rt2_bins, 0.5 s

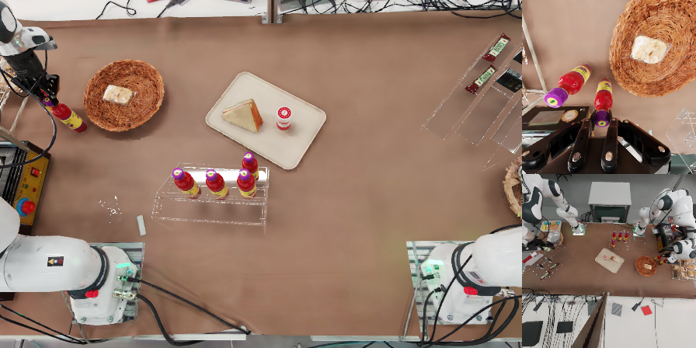R 505 194 175, -35 1 -94, -1 -100 0, 29. Camera -34 -499 1008, 33 3 -94, 0 -100 -3

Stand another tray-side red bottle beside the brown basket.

0 125 120 160 128 128 128 89
